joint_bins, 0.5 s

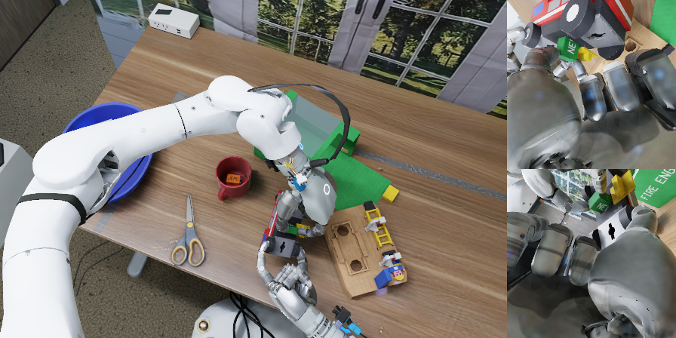R joints -31 -56 -88 -107 -153 -44 4, 387 42 147, 96 25 14, 29 -85 -43, 67, tips -66 -124 235, -63 -206 236, -23 -142 136, -2 -144 133, 17 -151 126. L joints -21 40 85 -85 1 -51 -55, 418 42 181, -14 32 -94, 32 -88 -35, 21, tips -76 148 218, -76 178 219, -45 148 126, -24 150 123, -4 157 116. Camera 111 14 1034, 43 16 -89, 35 -94 0

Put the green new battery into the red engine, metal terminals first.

128 128 128 128 128 128 128 65 128 128 128 128 128 128 128 128 128 128 128 128 128 128 128 128 128 128 128 128 128 127 74 127 127 129 128 129 128 128 128 128 128 128 128 128 128 128
